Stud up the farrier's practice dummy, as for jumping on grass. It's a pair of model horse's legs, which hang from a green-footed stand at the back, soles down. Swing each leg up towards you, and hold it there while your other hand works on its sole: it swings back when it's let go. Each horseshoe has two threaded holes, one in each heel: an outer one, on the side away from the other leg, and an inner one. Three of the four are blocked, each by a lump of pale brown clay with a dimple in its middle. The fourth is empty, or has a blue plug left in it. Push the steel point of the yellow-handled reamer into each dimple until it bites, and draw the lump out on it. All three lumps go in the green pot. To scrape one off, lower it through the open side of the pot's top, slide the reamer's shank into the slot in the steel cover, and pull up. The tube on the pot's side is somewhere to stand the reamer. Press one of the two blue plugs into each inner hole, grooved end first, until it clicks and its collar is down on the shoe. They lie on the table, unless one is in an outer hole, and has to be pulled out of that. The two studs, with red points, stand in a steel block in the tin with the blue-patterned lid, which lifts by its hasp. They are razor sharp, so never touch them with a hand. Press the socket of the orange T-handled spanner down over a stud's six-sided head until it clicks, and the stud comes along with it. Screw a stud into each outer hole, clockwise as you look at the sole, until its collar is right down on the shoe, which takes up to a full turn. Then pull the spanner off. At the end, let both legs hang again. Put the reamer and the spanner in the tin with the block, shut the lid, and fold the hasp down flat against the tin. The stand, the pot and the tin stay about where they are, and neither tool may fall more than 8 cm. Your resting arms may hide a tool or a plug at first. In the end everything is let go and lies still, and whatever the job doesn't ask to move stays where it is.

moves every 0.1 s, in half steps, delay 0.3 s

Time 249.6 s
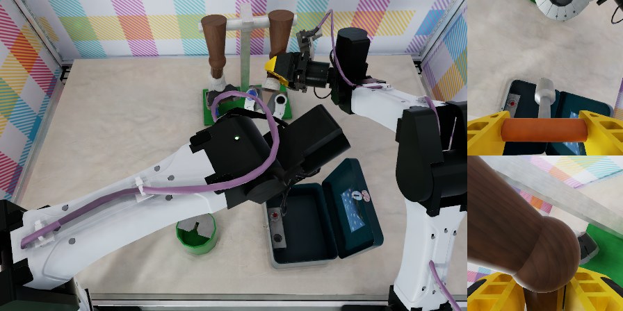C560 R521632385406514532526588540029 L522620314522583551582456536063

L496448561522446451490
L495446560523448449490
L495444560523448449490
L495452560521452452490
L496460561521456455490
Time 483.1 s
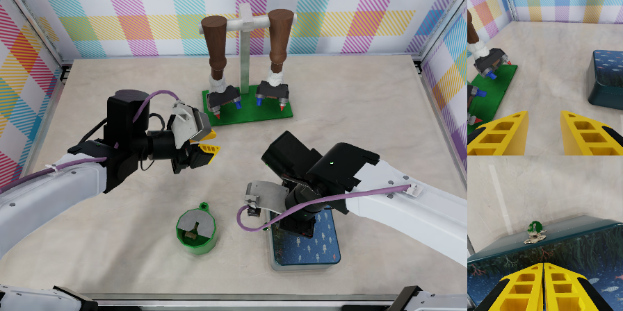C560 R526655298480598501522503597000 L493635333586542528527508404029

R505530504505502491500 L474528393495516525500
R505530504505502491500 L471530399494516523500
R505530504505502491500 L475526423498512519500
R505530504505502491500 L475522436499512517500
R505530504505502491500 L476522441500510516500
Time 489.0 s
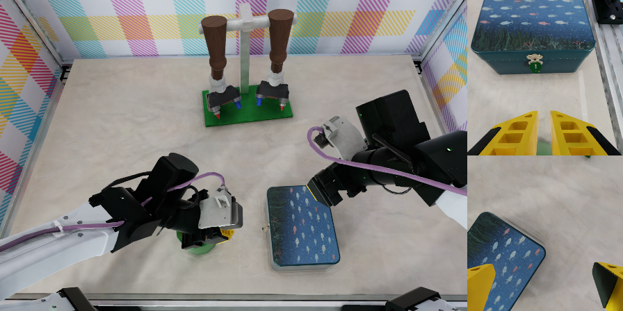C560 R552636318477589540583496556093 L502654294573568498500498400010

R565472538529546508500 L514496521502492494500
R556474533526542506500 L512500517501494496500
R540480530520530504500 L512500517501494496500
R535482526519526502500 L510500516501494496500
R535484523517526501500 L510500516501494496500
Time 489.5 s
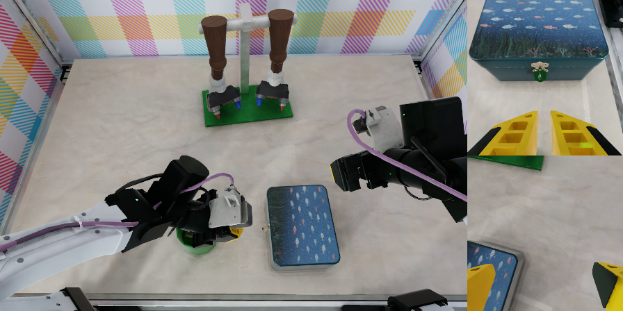C560 R565632323484581556595498530093 L505656295574567500502499400010

R535484521517526501500 L510500516501494496500
R534482522517524501500 L510502516501496496500
R534484522518522500500 L510502513
R533484519518522500500 L510502513
R532484518518522500500 L509502515
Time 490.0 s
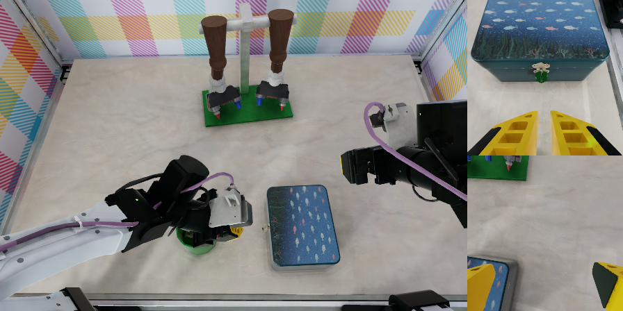C560 R569630324487578561598501519093 L505655296574567501502499400010

R529484518516520500500 L509502515
R525486520514518499500 L509502515
R520488519513514497500 L510502513
R516490518513512497500 L510502513
R516490518511512496500 L508502512
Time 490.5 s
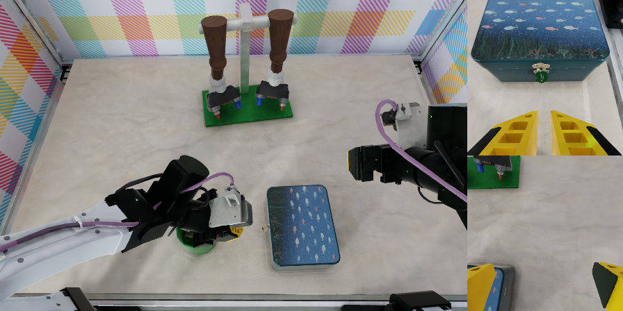C560 R573629325490575565599502513093 L505655296575567501502499400010

R515490517511512496500 L507502511
R516490515511512496500 L507502511
R516490515511512496500 L505502509
R516490515511512496500 L504500508
R516490515511512496500 L504500508
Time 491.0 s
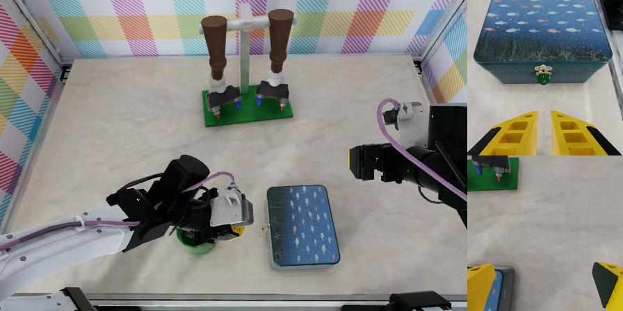C560 R573629325490575565599503512093 L506655296575566502502500400010

R516490515511510496500 L504500508
R516490515511510496500 L504500508
R515490517511510496500 L504500508
R515490517512510495500 L504500508
R515490517511510496500 L503500505
R515490517511510496500 L502498504
R515490517511510496500 L502498504
R515490517511510496500
R515490517511510496500
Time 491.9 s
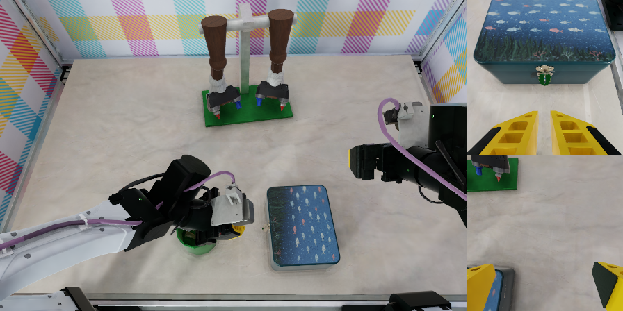C560 R573629325491575565599503511093 L506656297575566502503499400010

R514492514509510495500
R511494509508508496500
R506494505505504497500
R502496504
R500496503
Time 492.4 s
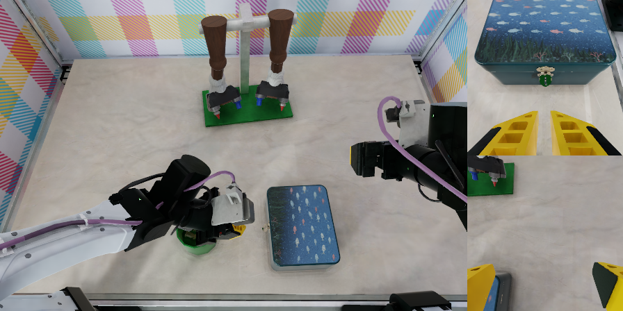C560 R574629326494573568600501508093 L506656297576566502503499400010

hold
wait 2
L516500500501500506500
L528500500500500510500
L540500502500500513500
L544494500501502514500
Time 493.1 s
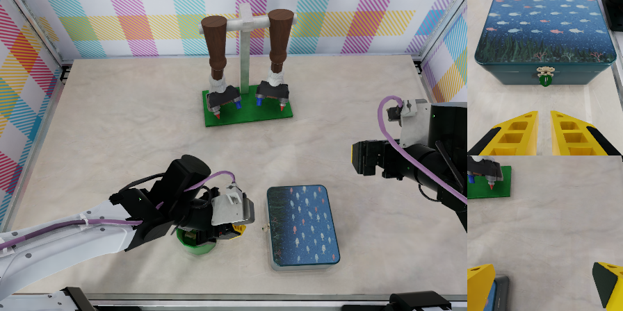C560 R575628327495572569600500507093 L506656297575566502503499400010

L531502500500500513500
L520512498500498513500
L510520498500498510500
L507522498499498507500
L507518501
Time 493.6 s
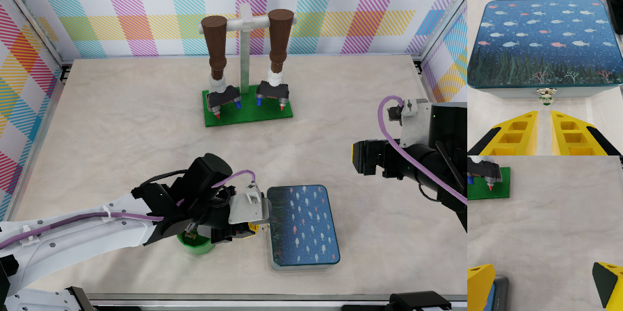C560 R575628327496572569600500506093 L514657298572569501502500400010

L510514500
L510512500
L510514498
L507518498
L505520494
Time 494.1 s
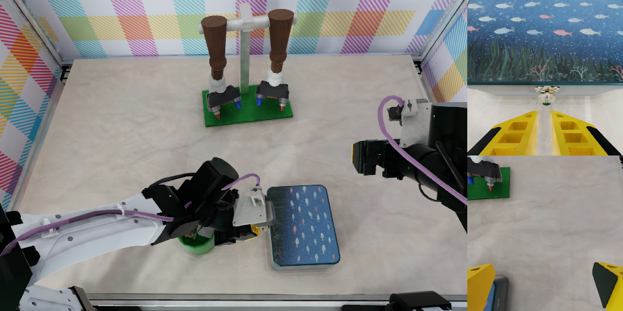C560 R575628327496572569600500506093 L514661298569572501503499400010

L502518494
L501514493
L501510493
L498508493
L496508492
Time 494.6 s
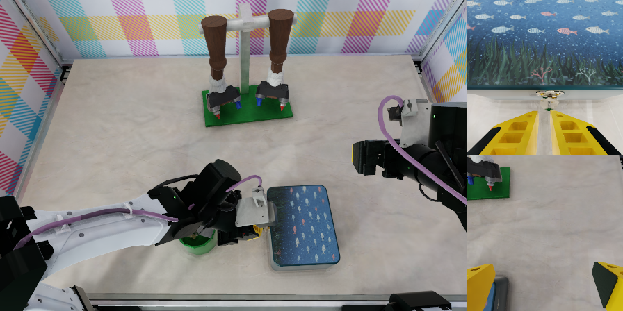C560 R575628327496572569600500506093 L516663298570571502504499400010

L496510492
L496510492
L496510492
L496510492
L498510490
L498508493
L498504496
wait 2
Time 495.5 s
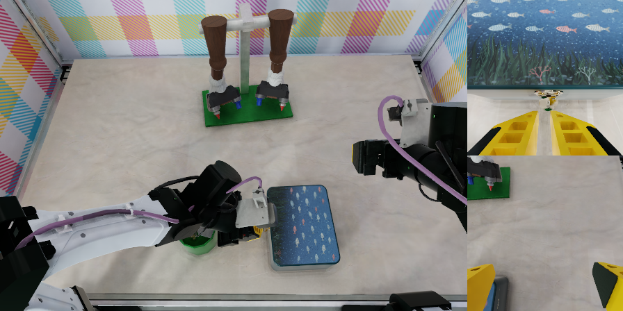C560 R575628327496572569600500506093 L516664298570572502503499400010

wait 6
L507500498
L510502498
L514502499
L516500503
L521494506
L525490507
L522486511
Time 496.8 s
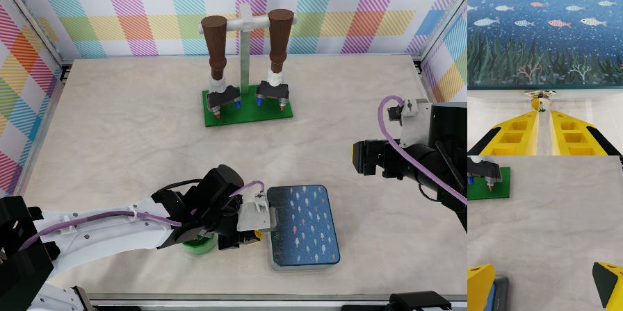C560 R575628327496572569600500506093 L516666296568573501502499400010

L523480513502500494500
L520476516504498493500
L520476516504498493500
L519476515505498494500
L519476515505500494500
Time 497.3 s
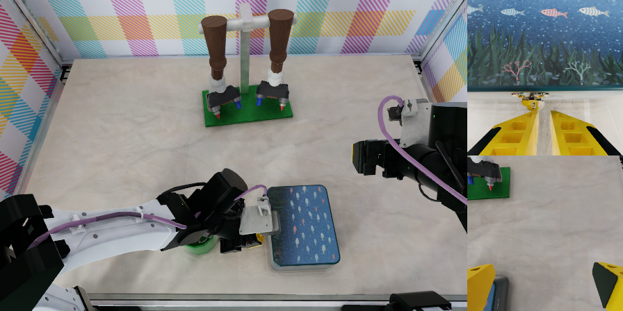C560 R575628327496572569600500506093 L517668295567574500503498400010

L519478515505500494500
L519476515504500493500
L519476515504500493500
L520476514504500493500
L520476514504500493500
L519476515504500493500
L519476515504500493500
L520476514504500493500
L519476515504500493500
L519476515504500493500
L519476515504500493500
L519478515504500493500
L519478515504500493500
L515480513502500494500
L514482511
L514482511
L514482511
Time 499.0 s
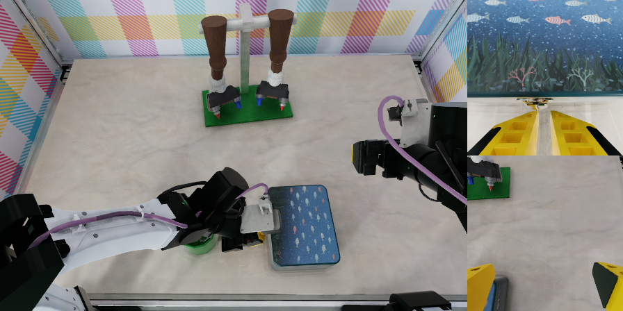C560 R575628327496572569600500506093 L517667296568574501503498400010

L514482511
L514482509
L512482507
L507486504
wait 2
L486484499
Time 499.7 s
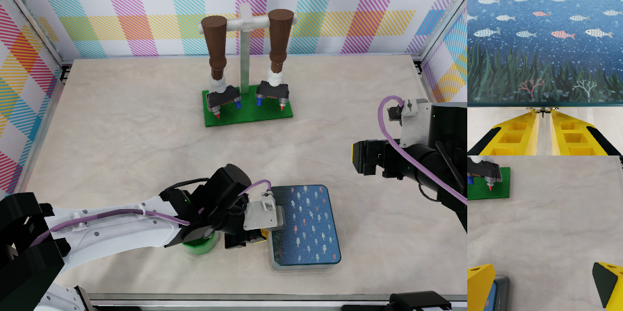C560 R575628327496572569600500506093 L519665297569573502503500400010

L470472499
L451446496500502500537
L435422494500502500537
L426412486498504499540
L421414479496506499540
L418420477494508498536
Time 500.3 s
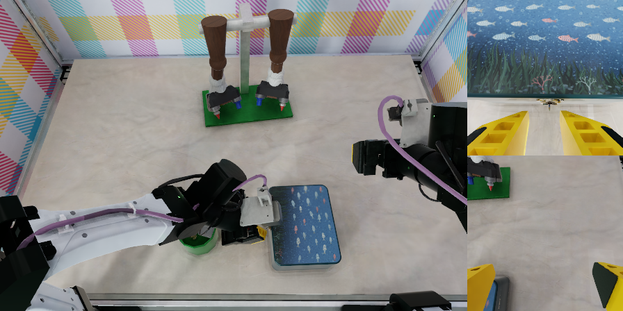C560 R575628327496572569600500506093 L516660299570572504505501400037

L416422473493508496517
L439450471493510499505
L464478468492510501500
L481500469492510504500
L485506475492508504500
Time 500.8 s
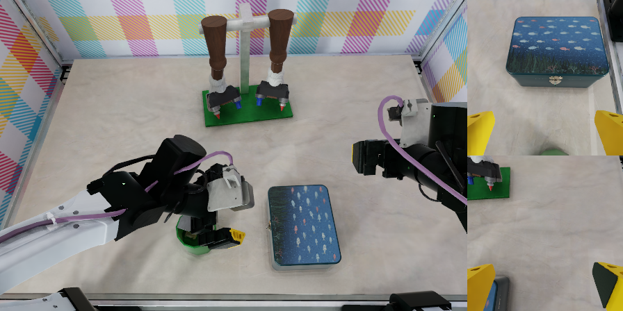C560 R575628327496572569600500506093 L504642301574567507507503400093

L486504479495506503500
L488502480496506502500
L488502483496506502500
L488500483496506502500
L488500483496506502500
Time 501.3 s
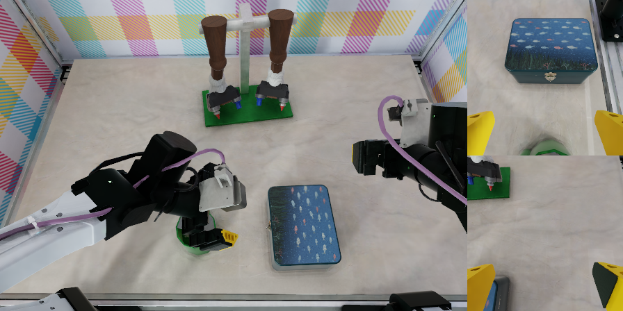C560 R575628327496572569600500506093 L502640299574568504505501400094

L488500483496506502500
L490500484496504502500
L490500484
L490500484
L490500484
L490500484
L490500484
L490498487
L493498489
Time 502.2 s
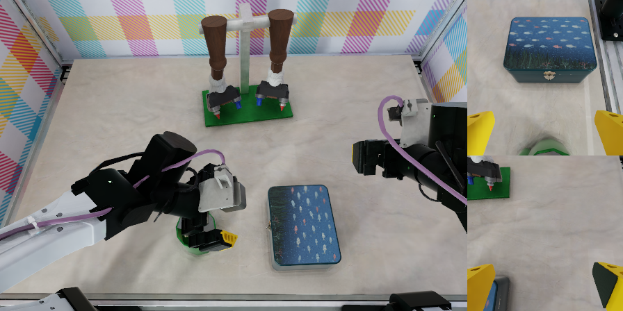C560 R575628327496572569600500506093 L502641298573568504505501400094

L495498493
L495500496
L497500497
L497498497
L497498497
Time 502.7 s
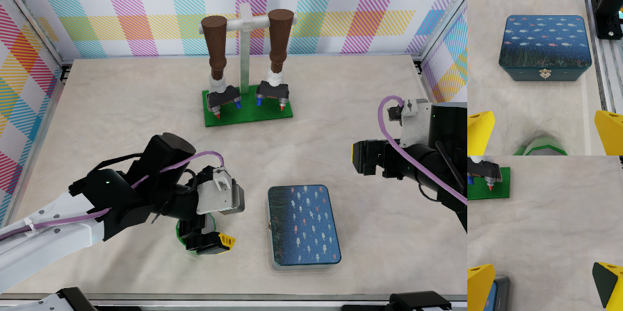C560 R575628327496572569600500506093 L501641297573569502503499400094

L497498497
hold
hold
hold
hold
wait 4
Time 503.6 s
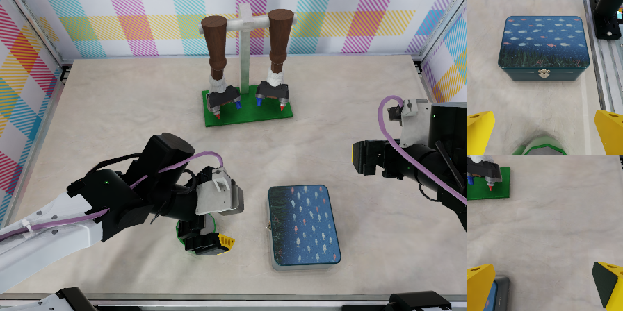C560 R575628327496572569600500506093 L501640296573568501503499400094

hold
hold
hold
hold
hold
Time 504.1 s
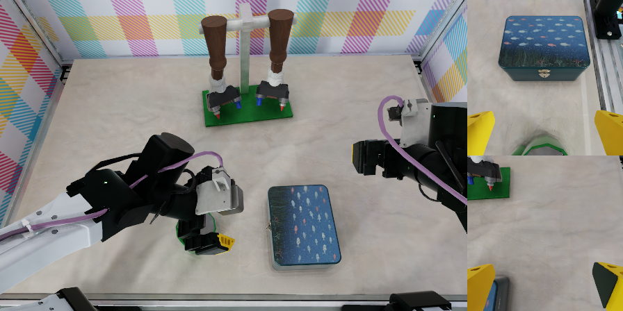C560 R575628327496572569600500506093 L500640297573568502503499400094

done
